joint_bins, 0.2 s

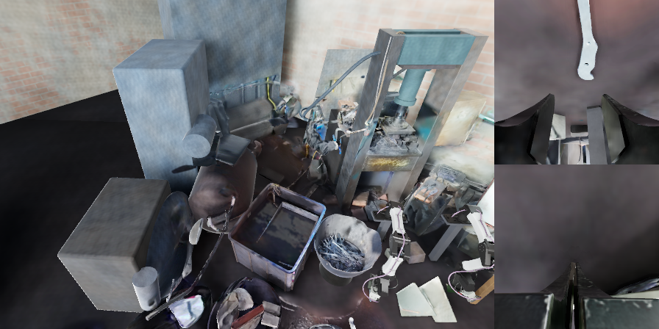R joints 174 188 75 37 -8 -30, -265 -211 37, -24 -12 -96, -42 91 -1, 0. L joints 166 183 93 -12 -1 11, -260 287 79, 18 -5 -98, 42 91 3, 53. Camera -1257 1092 1836, 78 5 -62, 6 -100 0

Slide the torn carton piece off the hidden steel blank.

128 128 128 128 128 128 0 127 141 136 135 127 126 158
